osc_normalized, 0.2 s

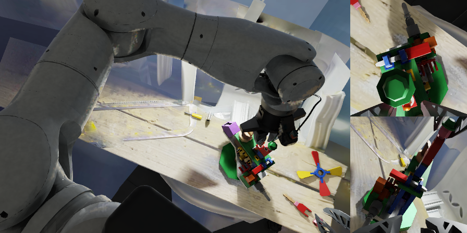R 288 -244 251, 27 86 -44, 91 -7 41, 20. L 363 -44 253, -17 -21 -96, -77 64 0, 18. Camera 78 26 972, 27 19 -94, 59 -81 0

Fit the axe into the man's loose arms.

[0.000, 0.000, 0.000, 0.000, 0.000, 0.000, 0.50, -0.004, -0.001, -0.003, 0.001, 0.000, -0.004, 0.47]
